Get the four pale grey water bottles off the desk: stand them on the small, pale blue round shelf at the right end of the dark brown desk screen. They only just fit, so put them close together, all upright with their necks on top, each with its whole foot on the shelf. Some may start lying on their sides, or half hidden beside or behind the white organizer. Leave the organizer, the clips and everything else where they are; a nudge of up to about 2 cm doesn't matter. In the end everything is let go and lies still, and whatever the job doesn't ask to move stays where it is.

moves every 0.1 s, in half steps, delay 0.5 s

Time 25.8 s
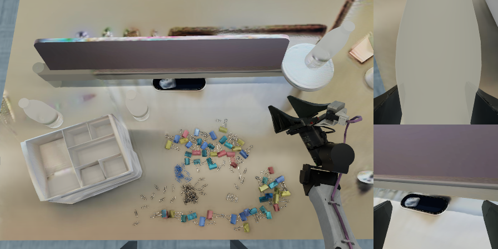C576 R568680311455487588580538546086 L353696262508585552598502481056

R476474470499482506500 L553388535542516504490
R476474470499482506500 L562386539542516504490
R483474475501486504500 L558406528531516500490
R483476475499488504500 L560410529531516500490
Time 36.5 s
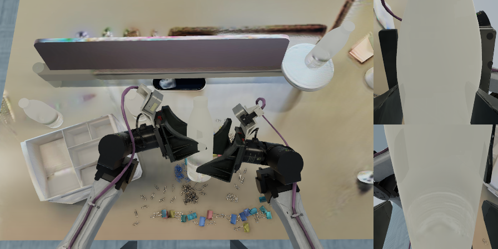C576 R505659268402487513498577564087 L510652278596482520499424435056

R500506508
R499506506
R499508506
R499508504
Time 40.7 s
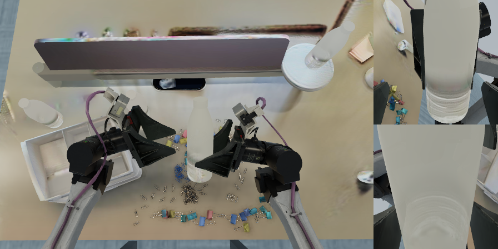C576 R504660269402487514499576565059 L491656278595482524502425434087

R569528556511534496490 L424500526519494513500
R571530556513534494490 L424508528517494513500
R569528552515534493490 L424516528517496513500
R573528552515534491490 L422522531517494513500
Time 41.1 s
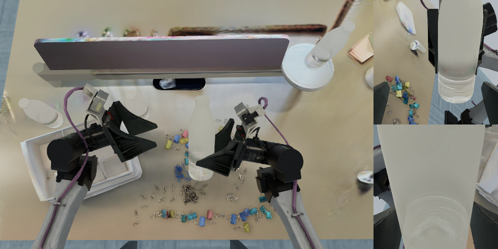C576 R506661271402488517503574567059 L478657283595484528508427433087

R575528551517534491490 L421532533513494516500
R572526548516532489490 L422532531513494514500
R574526547514534489490 L420530529517494515500
R576526547514534489490 L418530530517494515500
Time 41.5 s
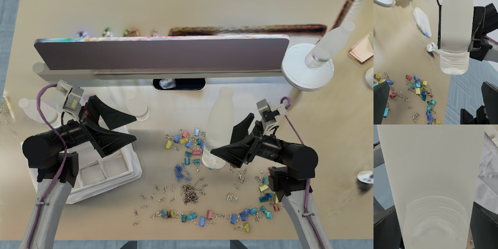C576 R516663278405488530514570570059 L467656286594486533515431429087

R571524544514532489490 L422528529515494514500
R573524543514534487490 L420530529515492514500
R575526543512534488490 L418530530513492514500
R575526541512532488490 L418528530513492514500
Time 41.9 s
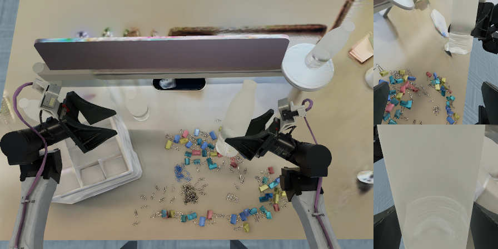C576 R528667286412490547531564571059 L452658291592489538524438425087

R577524541512532488490 L416526530515492514500
R579528540512534486490 L414526530515492514500
R574530539510532486490 L418526530512492512500
R578532538510532486490 L416526530512492512500
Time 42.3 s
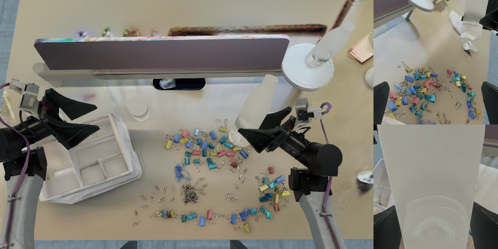C576 R539670293421490561546557568059 L440660295590492543532445423087

R581534540510534486490 L414524528512490510500
R578538538508532486490 L418524528510490510500
R581540540508532486490 L413526526510490510500
R583542540507534484490 L411524527512490512500
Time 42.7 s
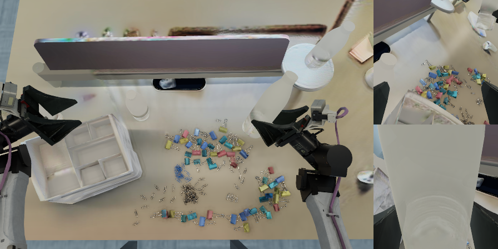C576 R550672299432490573560549563059 L426662299587493549540452422087

R581550540503532485490 L415524524510490510500
R583556541501532486490 L412528520510490510500
R585560543501534486490 L410530519510490510500
R583564543502532487490 L414530518508490511500
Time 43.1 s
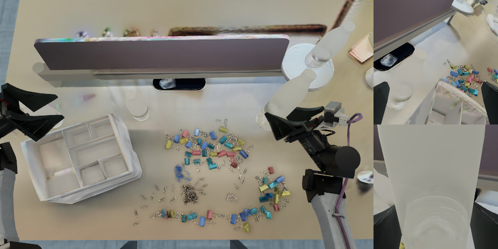C576 R561673304445490583573541554059 L413664303583494555548458423087

R587564543501534486490 L411534515508488511500
R589564542499534486490 L411536513511488514500
R587560539499532486490 L414536510513490514500
R588554536501532486490 L412546508513490516500
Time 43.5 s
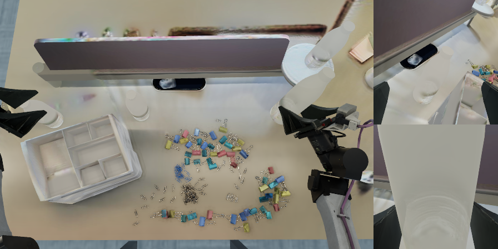C576 R572672308458488590584531544059 L400665306579494561555465425087

R588548536505534485490 L413556504511490514500
R584542535505532485490 L421556501511490514500
R588540534505532483490 L426566497512490518500
R590538534505534483490 L431574492512492520500
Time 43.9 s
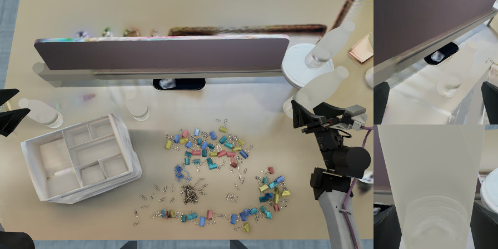C576 R583676312473487596593524529059 L386667308574495567563471428087

R587528533505532483490 L439582491512492520500
R580520528505530485490 L453592488507494517500
R568512524508524486490 L467588488507498515500
R559510522508520488490 L477572488507500515500
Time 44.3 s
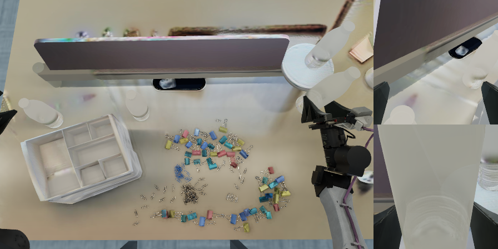C576 R595680316489486598598516514059 L373672308569495572570480431087

R551512521506516489490 L481556487506500513500
R542516521502514491490 L483546487504500511500
R536518520503510493490 L485538486504500509500
R532516518503508493490 L489528486506502509500
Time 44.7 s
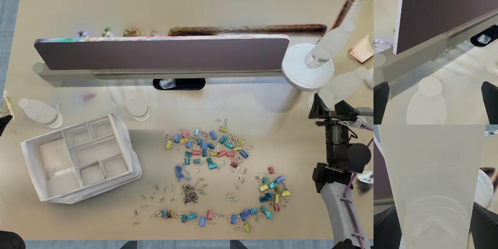C576 R606684318503485599600509498059 L365681306565497576575490435087

R532514516503506493490 L493524485505502507500
R532514516503506493490 L495522485503502507500
R532512516505506495490 L495524483
R526512518503506495490 L495514485503502506500
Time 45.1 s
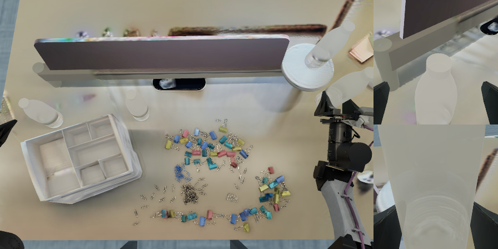C576 R611684319511483598599505490059 L363688305564498577577495436087

R521514516 L495502485503502506500
R517514515 L497496486503502506500
R513514516 L498494488
R511514516 L498490488
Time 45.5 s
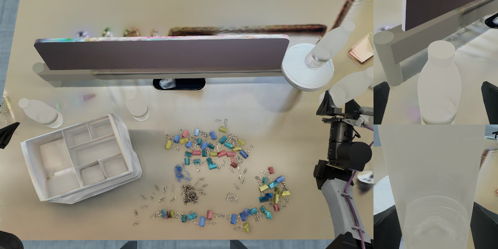C576 R614685320515482597599503486059 L362692304564498577577498436087

R511516516 L498488488
R508516511 L500488490
R505510507 L500490492
L503496495
